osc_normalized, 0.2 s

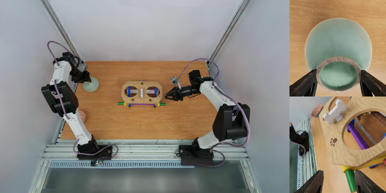R 287 -131 197, 1 89 -46, 77 -30 -56, 39. L 449 415 130, 24 -11 -97, 3 -99 12, 52. Camera -107 4 858, 51 0 -86, 0 -100 0

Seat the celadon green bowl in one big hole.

[0.009, 0.129, 0.081, 0.104, -0.125, 0.044, 0.17, 0.060, -0.095, 0.037, -0.109, -0.101, 0.075, 0.74]
